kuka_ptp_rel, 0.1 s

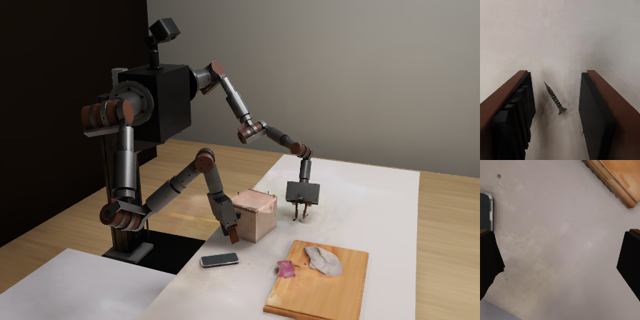R joints -78 53 103 -119 41 116 -20, 459 -438 183, 28 3 -96, 63 -76 16, 72. L joints -129 -94 120 -47 -46 60 57, 588 78 30, 6 -57 -82, -100 -10 0, 26. Camera 940 -1679 936, -32 88 -34, 94 34 0

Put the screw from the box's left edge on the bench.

L: PTP_REL {A1 0.33, A2 0.35, A3 0.25, A4 -1.96, A5 0.33, A6 1.02, A7 -1.36}
